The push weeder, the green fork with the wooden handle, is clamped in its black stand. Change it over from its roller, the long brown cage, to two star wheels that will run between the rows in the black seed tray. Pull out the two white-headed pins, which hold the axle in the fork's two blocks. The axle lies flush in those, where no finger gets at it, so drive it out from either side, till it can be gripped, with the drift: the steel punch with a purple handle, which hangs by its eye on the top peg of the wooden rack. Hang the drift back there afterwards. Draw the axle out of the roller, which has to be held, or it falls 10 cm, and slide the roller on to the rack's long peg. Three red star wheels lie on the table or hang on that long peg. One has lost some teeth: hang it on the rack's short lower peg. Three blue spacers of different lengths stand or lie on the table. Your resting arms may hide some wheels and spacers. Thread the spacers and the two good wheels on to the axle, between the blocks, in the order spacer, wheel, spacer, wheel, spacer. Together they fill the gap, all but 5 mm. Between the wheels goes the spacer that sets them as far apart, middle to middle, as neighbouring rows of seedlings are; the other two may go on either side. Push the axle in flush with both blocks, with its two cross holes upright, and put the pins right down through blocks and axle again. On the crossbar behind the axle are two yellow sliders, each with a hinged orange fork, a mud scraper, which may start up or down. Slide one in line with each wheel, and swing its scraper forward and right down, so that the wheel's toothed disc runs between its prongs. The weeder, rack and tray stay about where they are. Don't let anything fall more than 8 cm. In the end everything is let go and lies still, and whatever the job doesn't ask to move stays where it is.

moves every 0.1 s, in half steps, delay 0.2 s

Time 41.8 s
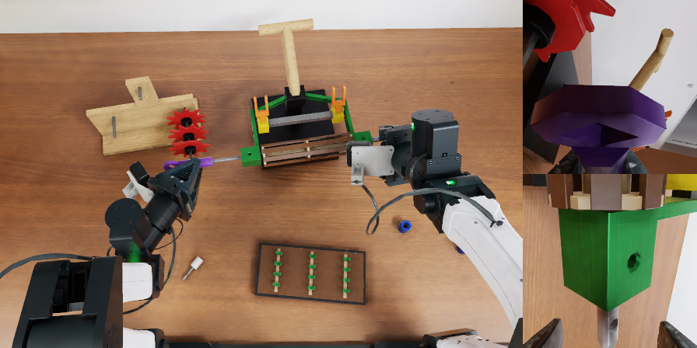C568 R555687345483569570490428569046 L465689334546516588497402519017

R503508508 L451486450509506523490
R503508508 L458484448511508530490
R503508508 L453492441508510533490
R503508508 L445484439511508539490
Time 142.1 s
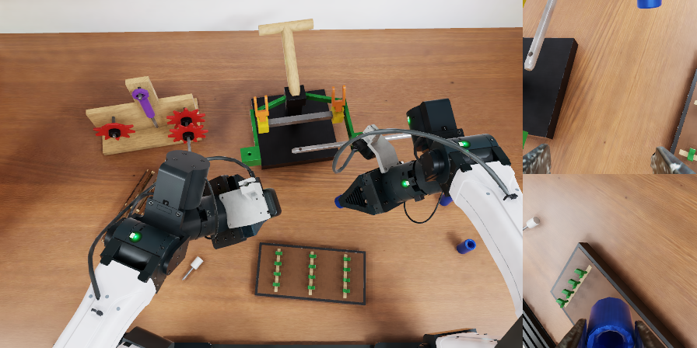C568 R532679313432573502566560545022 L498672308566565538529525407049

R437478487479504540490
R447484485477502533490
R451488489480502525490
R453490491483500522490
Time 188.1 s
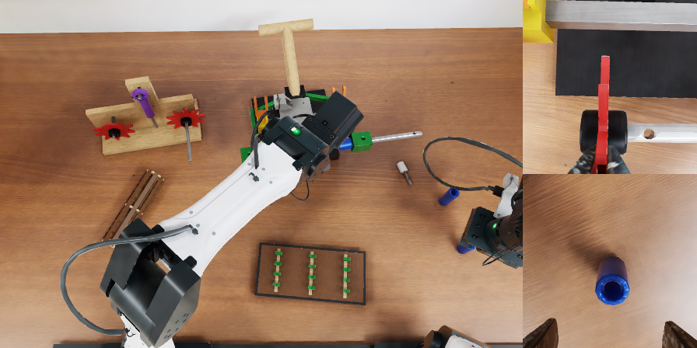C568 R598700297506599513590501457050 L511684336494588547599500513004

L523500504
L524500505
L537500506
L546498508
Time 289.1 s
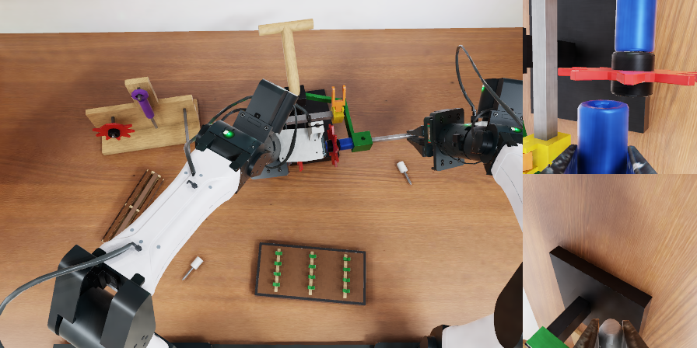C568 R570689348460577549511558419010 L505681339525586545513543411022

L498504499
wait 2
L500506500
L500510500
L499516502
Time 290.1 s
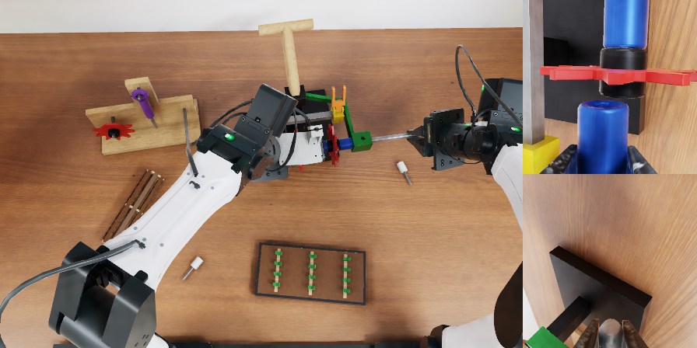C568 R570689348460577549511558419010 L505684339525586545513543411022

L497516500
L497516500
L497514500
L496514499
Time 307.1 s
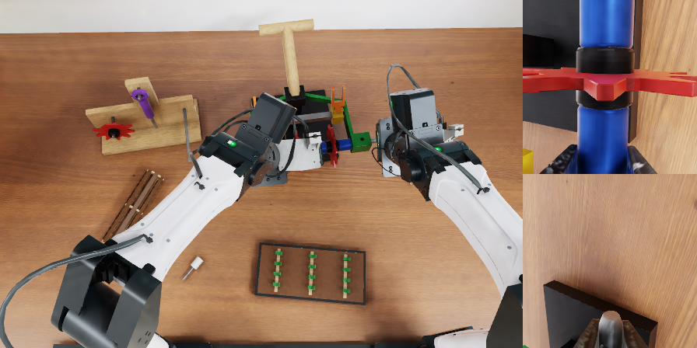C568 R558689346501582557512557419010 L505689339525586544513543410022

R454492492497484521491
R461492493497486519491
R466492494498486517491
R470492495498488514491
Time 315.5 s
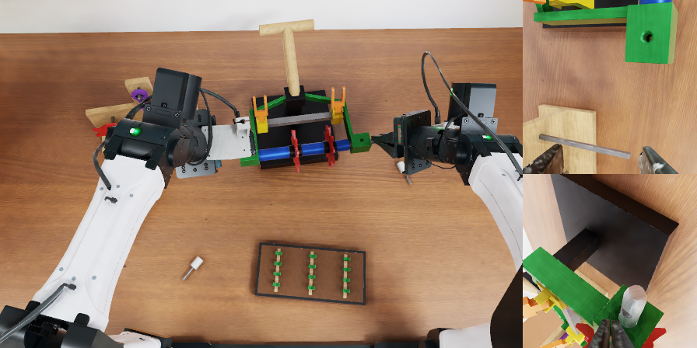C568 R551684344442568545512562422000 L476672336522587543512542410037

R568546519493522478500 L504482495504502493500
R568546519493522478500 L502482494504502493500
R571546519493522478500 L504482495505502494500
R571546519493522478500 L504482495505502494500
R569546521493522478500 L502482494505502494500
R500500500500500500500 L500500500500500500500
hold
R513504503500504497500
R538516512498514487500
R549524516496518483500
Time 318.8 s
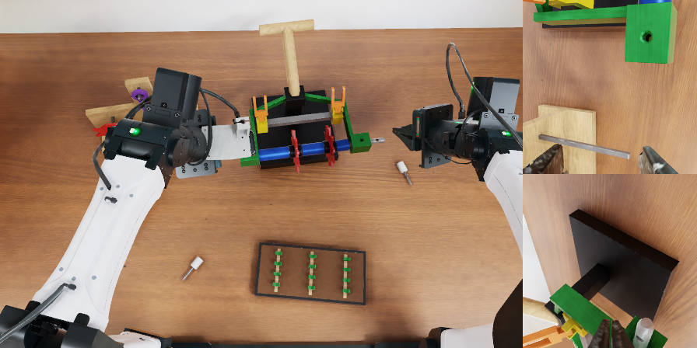C568 R561682347453571552508562422000 L476672336522587543512542410037

R567574500484524473500
R567570500484526476500
R565564501484526476500
R567564500484526476500
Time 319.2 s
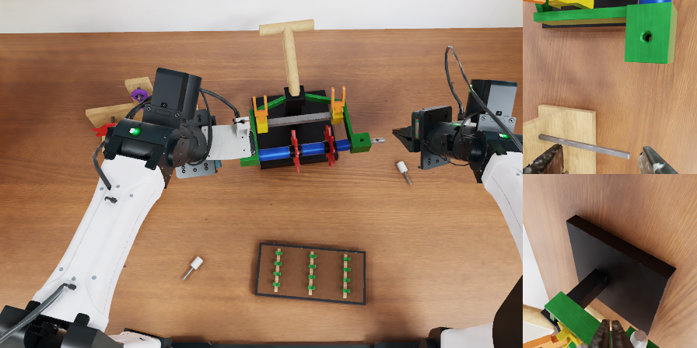C568 R562684348454572552509562422000 L476672336522587543512542410037

R570564502484524476500
R571562501484524476500
R571562501485524474500
R572562502485526474500
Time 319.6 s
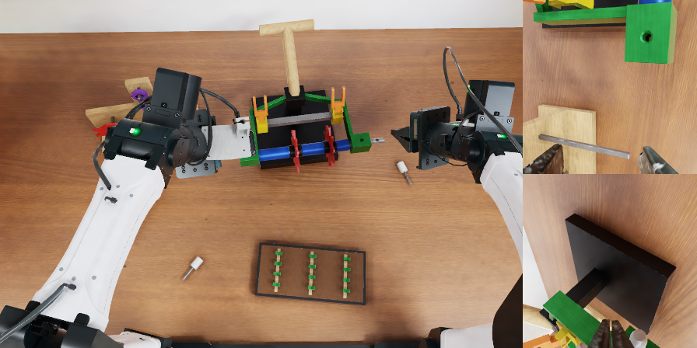C568 R561684347454572552508562422000 L476672336522587543512542410037

R572562502485526474500
R571562501484526476500
R571562501484524476500
R571562501484524476500
R571562501485524474500
R571562501485524474500
R571562501484526476500
R500500500500500500500
hold
R511504502
R543514508498514487500
R555522513496520483500
R550522512496518483500
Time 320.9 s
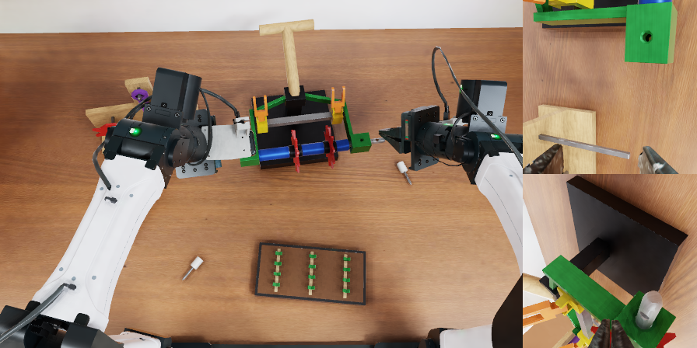C568 R554681346445567549510564424000 L476672336522587543512542410037

R550522512496518483500
R556526512496520480500
R562528514494522479500
R568532514494524476500
R572534515494526476500
R576538516493528475500
R579540516491528474500
R575538515493526475500
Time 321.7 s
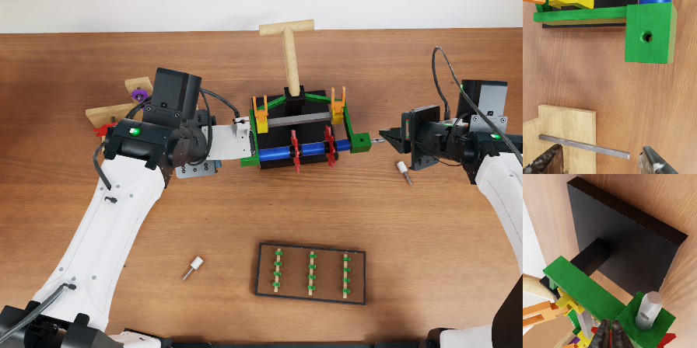C568 R555682346445568549510564424000 L476672336522587543512542410037

R570536514493524475500
R568536514493524478500
R566536512493524478500
R566536512493524478500
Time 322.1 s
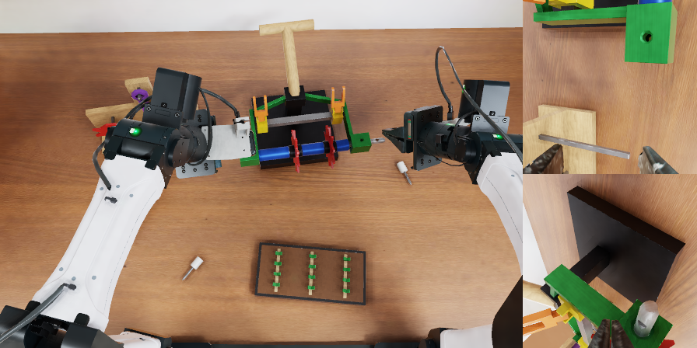C568 R556682346447568550509564423000 L476672336522587543512542410037

R566536512493522478500
R565534511493522478500
R565534511493522478500
R563534513493522478500
R563534513493522478500
R563534513493522478500
R563534513493522478500
R563534513493522478500
R557534510493520481500
R543530508493516483500
R532524506495512485500
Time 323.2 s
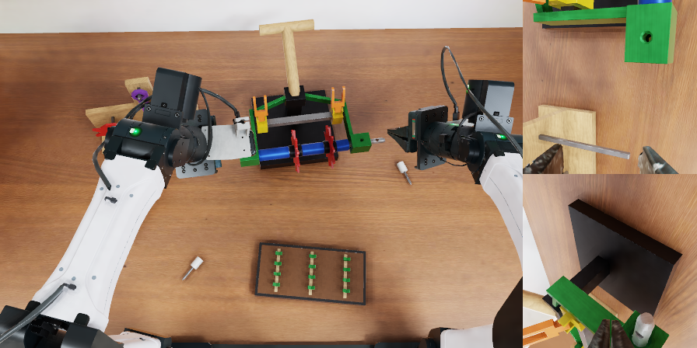C568 R560683347451570552508563423000 L476672336522587543512541410037

R526520504495510488500
R524520505495510488500
R523520504496508489500
R523518504496508489500
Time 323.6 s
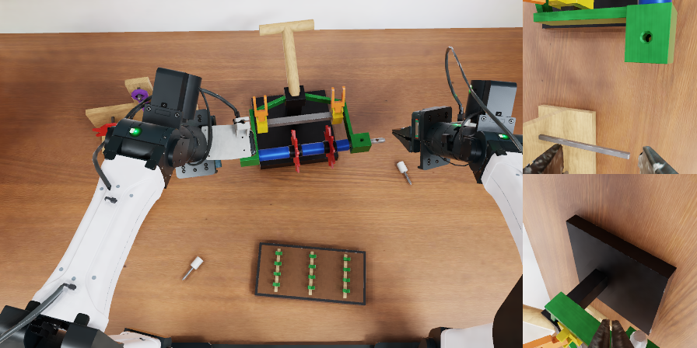C568 R562684347454572552508562422000 L476672336522587543512541410037

R522518506496508489500
R523518504496508489500
R523518504496508489500
R523520504496508489500
R523518504496508489500
R523518504496508489500
R523518504496508489500
R523518504496508489500
R523520504496508489500
R520516504496508489500
R514512502498506493500
R510508504500504494500
R509508502
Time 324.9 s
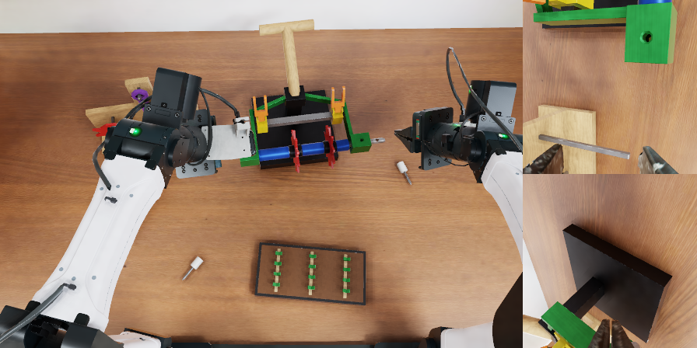C568 R563685348456573552508561421000 L476672336522587543512541410037

R507508501
R507508501
R507508501
R507508501
R507508501
R504506501
R504508498
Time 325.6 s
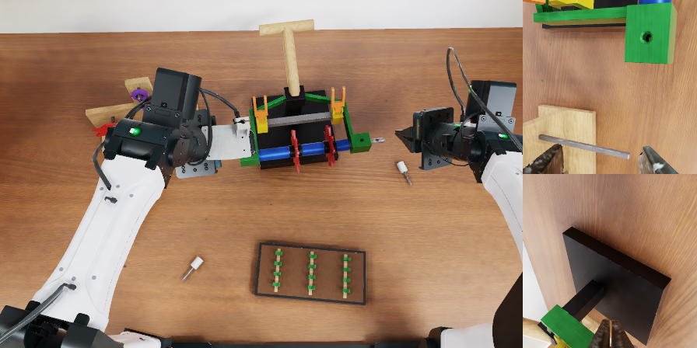C568 R564685348457574553508561421000 L476672336522587543512542410037

R501506498
R501506498
R501506498
R500506497
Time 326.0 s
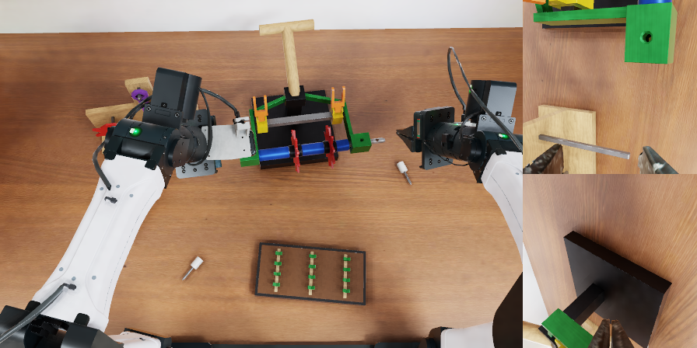C568 R564686348459574553508561421000 L476672336522587543512542410037

R500506497
R500506497
R500506497
R500506497
R500506497
R500506497
R500506497
R500504497
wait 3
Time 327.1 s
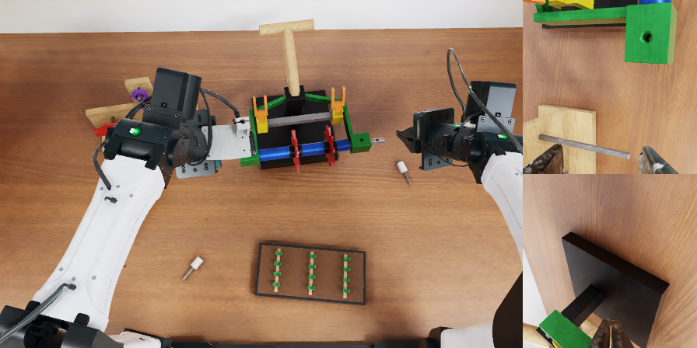C568 R564686348459574553508561421000 L476672336522587543512542410037

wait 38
R500504500497498500500
R498508499
R493514496495496503500
R488516495493494502500
R486518495493494502500
R481514494495492503500
R477508493497492503500
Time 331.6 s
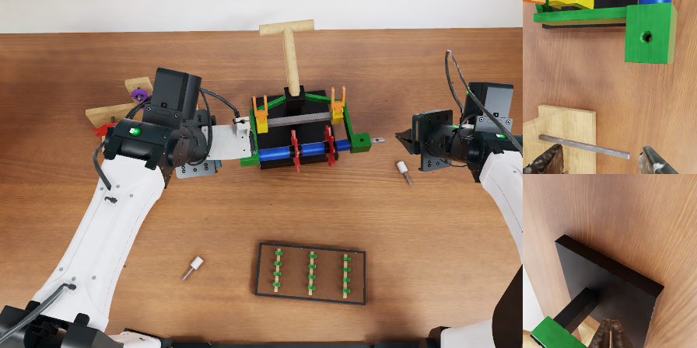C568 R564689348459575551508559419000 L476672336522587543512542410037

R474504493497494503500
R474504493497494503500
R473500495497494503500
R478500494
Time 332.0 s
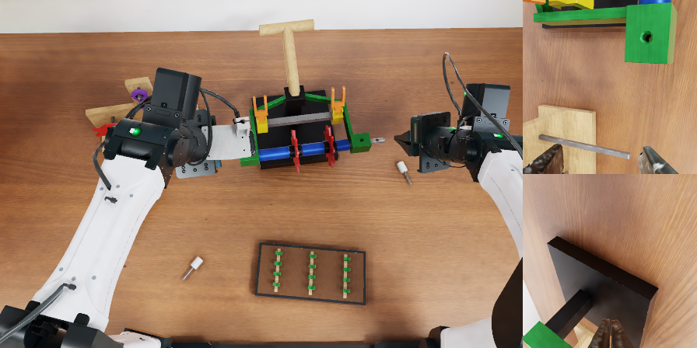C568 R564690347458576550508557418000 L476672336522587543512542410037

R483500496
R484500497
R484500497
R484500497
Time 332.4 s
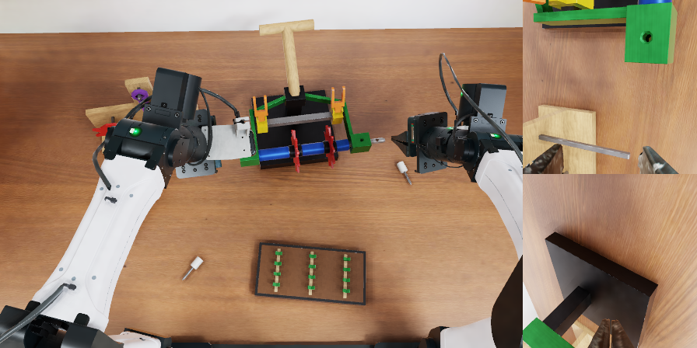C568 R563690347458576549509557419000 L476672336522587543512542410037

R484500497
R484500497
R487500497
R491500498
R494500498
R496500499
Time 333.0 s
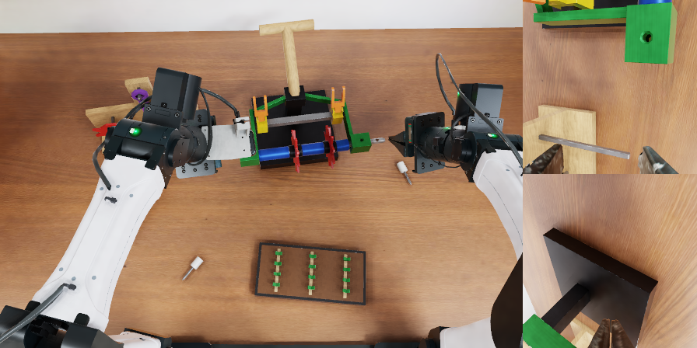C568 R561690347457576549509557418000 L476672336522587543512542410037

R496500499
R496500499
R494498498
R494498498
R496498499
R496498499
R496498499
R496498499
R496498499
R491498498
R489498498
R481498497
R477498496
R474498496
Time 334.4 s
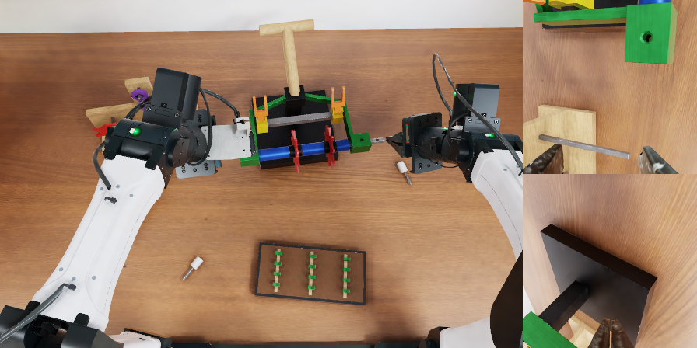C568 R560690347456576548509557418000 L476672336522587543512542410037

R477496496
R474494496
R476490497
R483488498506502500500
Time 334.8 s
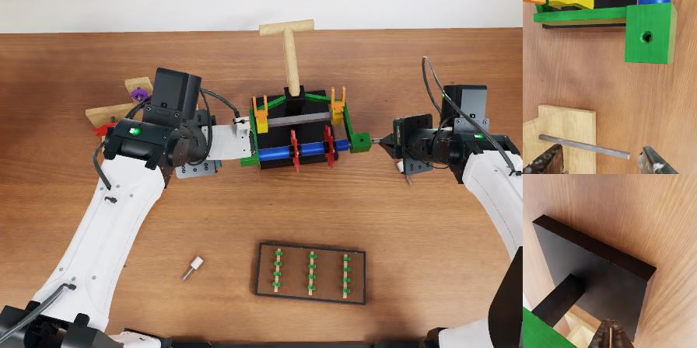C568 R556691346456577546509555417000 L476672336522587543512542410037

R486486498506502500500
R486484498506502500500
R483482498507500498500
R483482498508500499500
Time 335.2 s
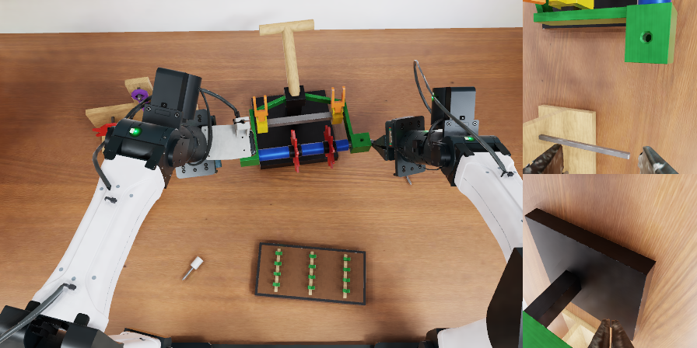C568 R553692345455577545509554416000 L476672336522587543512542410037

R486480498508500499500
R490480499508502499500
R491478498508500499500
R493478499508498499500
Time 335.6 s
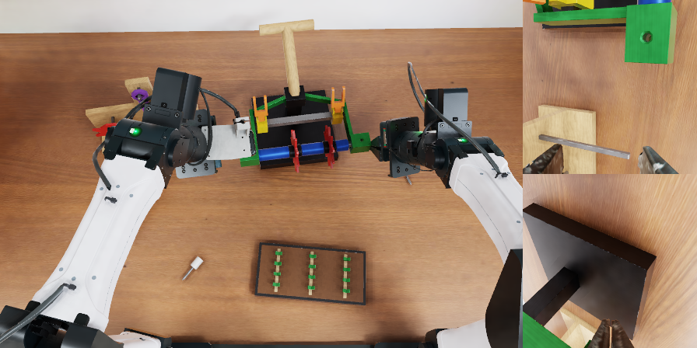C568 R551693345456577546509554416000 L476672336522587543512542410037

R491478498507498501500
R491478498507498501500
R491478498507498501500
R491478498508498499500
R491478498508498499500
R492480501507496501500
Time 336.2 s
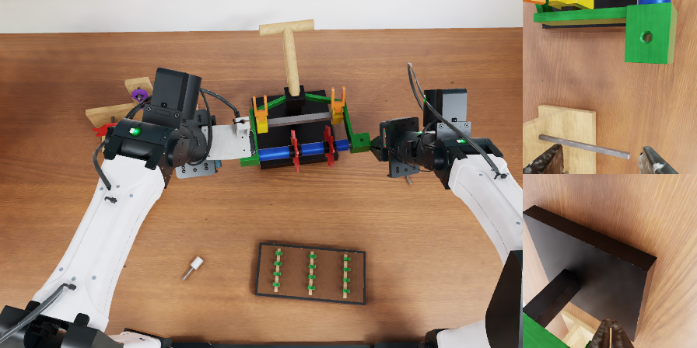C568 R551693345457577546508554416000 L476672336522587543512542410037

R492480501506496502500
R492480501506496502500
R492480501506496502500
R492480501506496502500
R492480501506496502500
R492480501506496502500
R492480501506496502500
R492480501506496502500
R492482501506496502500
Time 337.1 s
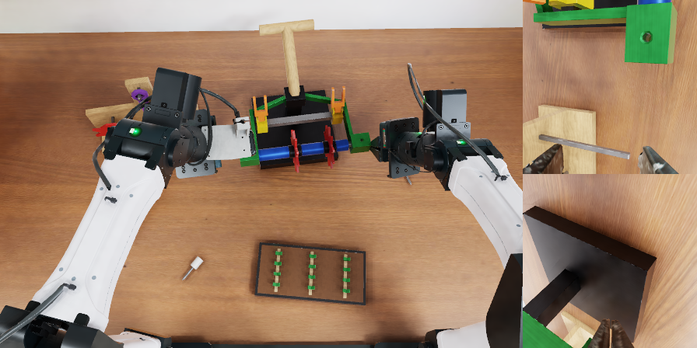C568 R551692345458578547509555417000 L476672336522587543512542410037

R492488501
R492492501
R492494501
R492494501
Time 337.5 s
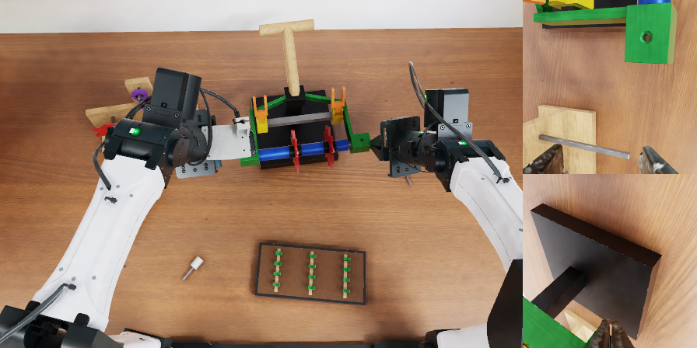C568 R551691345458577548509556418000 L476672336522587543512542410037

R492494501
R492494501
R492494501
R492494501
R492494501
R492494501
R492496501
R493496499
R503496503 L498504490497496500500
R513496503500500503500 L497510482496494502500
R530496505500500503539 L491524458489484504500
R549498508500500500539 L484538436482476505500
R562506511500496494520 L479546423479468509500
R568512517501492487500 L478548422478464510500
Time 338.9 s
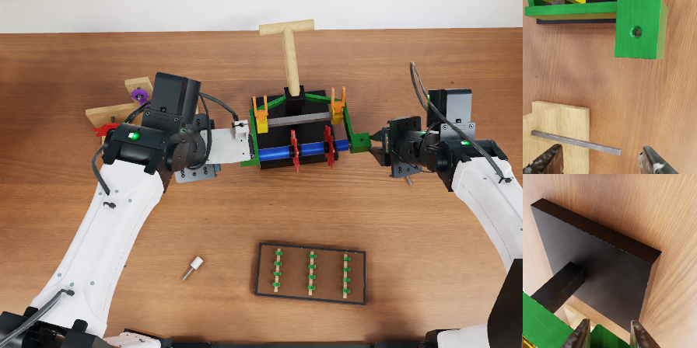C568 R551690345454576547510557418028 L475674333521589541515539409037

R573526516497494482500 L478544428481466510500
R575546515494488476500 L475544428481464510500
R576558513492482472500 L475546425480462511500
R572556515492484472500 L479540436482468508500
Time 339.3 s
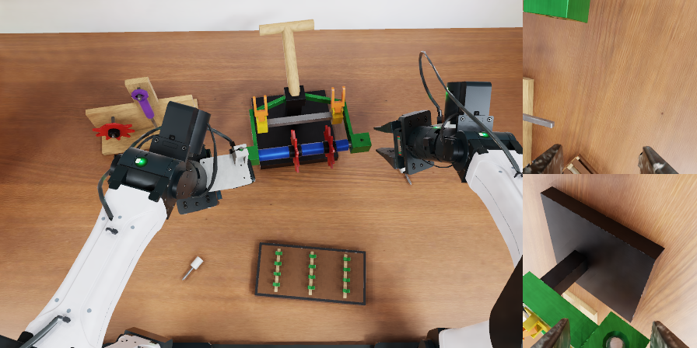C568 R554687345450574544517559421038 L473680320513593533526529408037

R572554515495476469500 L477542438481464510500
R573554511495472466500 L476546434480462511500
R570554511493466465500 L477548438475458513500
R566552507492462464500 L479544448474456515500
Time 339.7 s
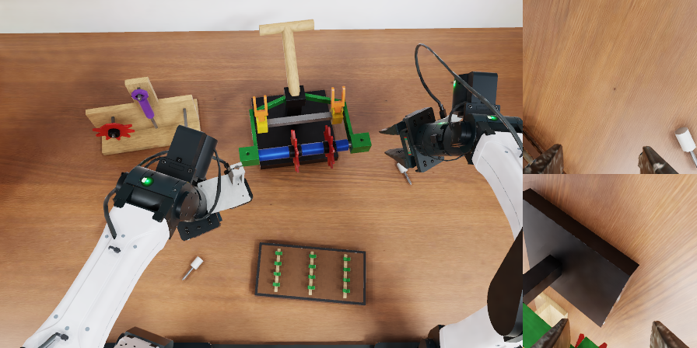C568 R559691346449579535533556424038 L471686309506597524539520410037

R562546509493460462500 L480542459474454515500
R561544506494458461500 L480546462470456516500
R563546504494458461500 L482548463467456516500
R560548502493458459500 L483546464469456518500
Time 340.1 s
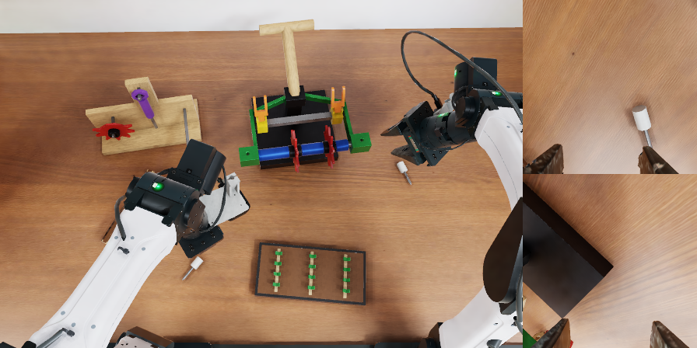C568 R560692346449583522555551434038 L469691301498599511555510417037

R560550502493458459500 L485548466471458515500
R558550500490460460500 L486548467474460515500
R555550498489456458500 L487552470478468513500
R555550498489456458500 L488554471480476511500
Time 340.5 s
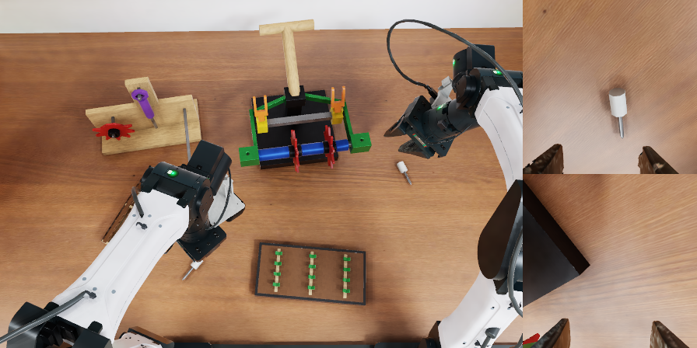C568 R563693347454588512573545449038 L467697297492600495570502429037

R556550496489454458500 L491546477485484508500
R559548496489454458500 L493538483490490505500
R559548496487454457500 L493526486493494505500
R561548494487452457500 L493520486493496505500
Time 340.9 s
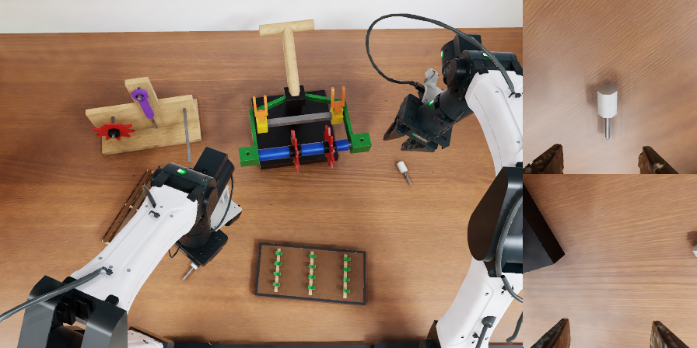C568 R563694347462593501588536469038 L466703294489599487577500436037

R561548494487452457500 L494516489492496503500
R562546493487452457500 L494516489493496505500
R563544494487452457500 L494516489493496505500
R563542494487452457500 L494516489493496505500
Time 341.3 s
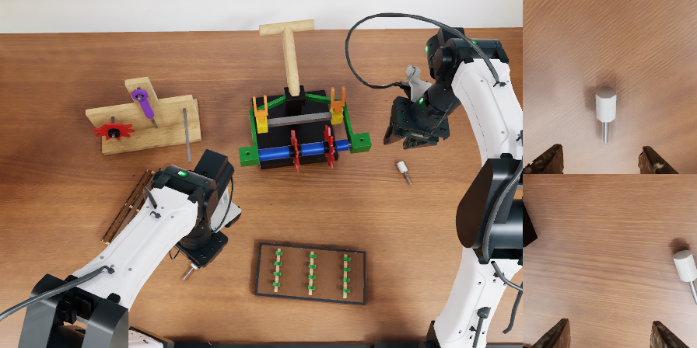C568 R564695346474596492596525493038 L466704293489599487578500437037

R563544494486454458500 L494516489492498503500
R563546494486454458500 L494516489493498505500
R562552493486466461500 L495512490495498503500
R562552493486476467500 L495508493
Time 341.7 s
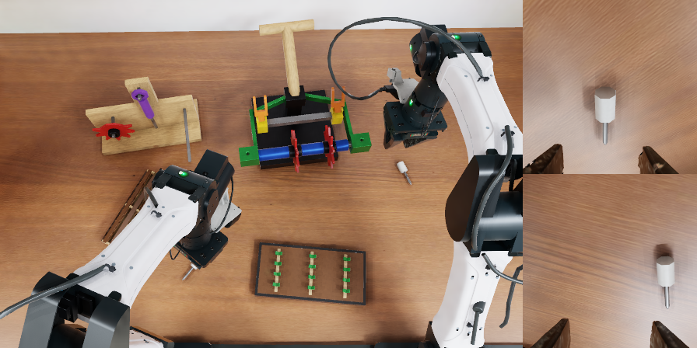C568 R564696346487598486597515517038 L465705293489598486578500437037

R560552492487486470500 L497508495
R559554490487492473500 L497508495
R556558488485496474500 L497508495
R553562485484498476500 L497508495
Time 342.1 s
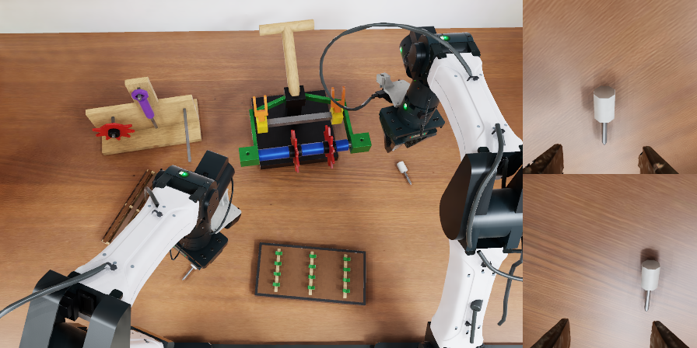C568 R565698346495599485595509530038 L465705293489598486578500437037

R551560484484500478500 L495508493
R551556484484500478500 L497506495
R551550484484502478500 L498504496
R552546487484502478500 L497504497
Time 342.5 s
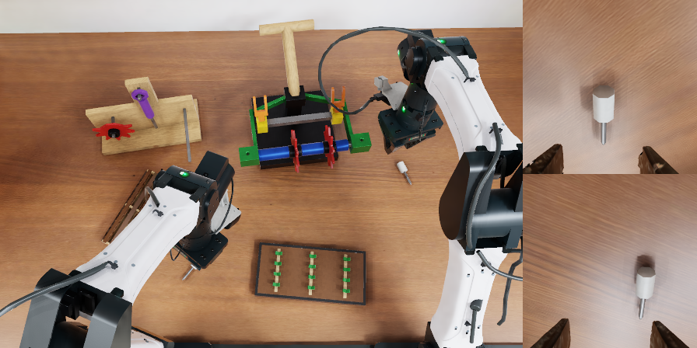C568 R566700346497599485594508533038 L465706292488598485578500438037

R552546487484502478500 L497504497
R552544487484502478500 L497504497
R552542487487502478500 L498502499
R550540488487504478500
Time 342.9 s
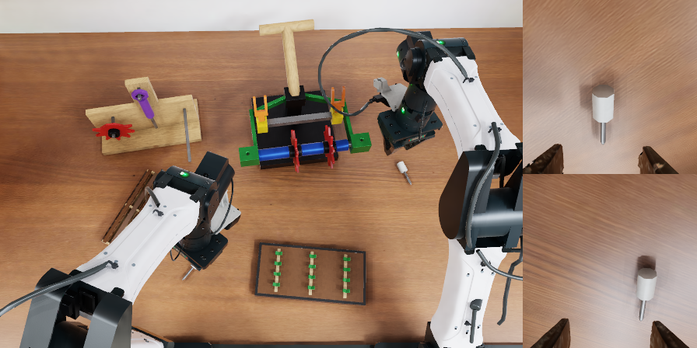C568 R566701346497599485594508533038 L465706292488598485578500438037

R552540487487504478500
R552540487487504478500
R552540487487504478500
R552540487487504478500
R552540487487504478500
R552540487487504478500
R545534488487502481500
R536524492492502485500
